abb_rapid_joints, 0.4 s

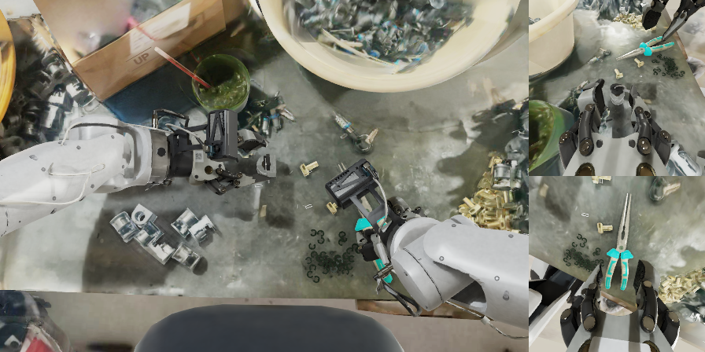R joints -1 -33 -28 -124 -11 34 42, 318 -166 56, 27 18 -95, 61 -79 3, 56. L joints 18 -59 25 -66 42 -27 34, 407 13 54, 8 -93 -35, -100 -8 0, 39. Camera 193 -2 1144, 17 1 -98, 5 -100 0
T_ROB_R: MoveAbsJ [-0.8,-32.7,-28.5,-123.5,-11.3,34.3,42.0], vmax, fine, tool0;
T_ROB_R: g_MoveTo 56.4;
T_ROB_L: MoveAbsJ [18.3,-59.3,25.2,-66.1,41.8,-26.6,34.1], vmax, fine, tool0;
T_ROB_L: g_MoveTo 39.3;

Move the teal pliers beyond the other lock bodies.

T_ROB_R: MoveAbsJ [-4.3,-29.5,-26.2,-125.6,-8.0,39.9,37.7], vmax, fine, tool0;
T_ROB_R: g_MoveTo 57.4;
T_ROB_L: MoveAbsJ [18.3,-59.2,25.1,-66.3,41.9,-26.7,34.3], vmax, fine, tool0;
T_ROB_L: g_MoveTo 40.1;
